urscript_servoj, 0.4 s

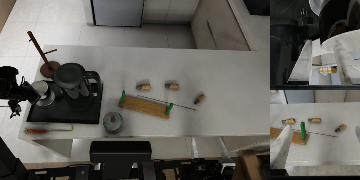R joints -1 1 -1 2 1 -1, 134 -335 237, 100 1 -5, 1 -100 0, 97. L joints 14 118 -61 13 -24 -124, 385 372 107, 41 -31 -86, 69 72 6, 31. Camera -5 -3 871, 48 -9 -87, -2 -100 9
servoj([-0.0139, 0.0146, -0.0142, 0.0356, 0.0175, -0.0107]) # right
rq_move(0) # right
servoj([0.2462, 2.0597, -1.0712, 0.2212, -0.4216, -2.1688]) # left
rq_move(174) # left

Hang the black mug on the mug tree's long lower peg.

servoj([0.2263, 2.0957, -1.0569, 0.1706, -0.4111, -2.1851]) # left
rq_move(175) # left
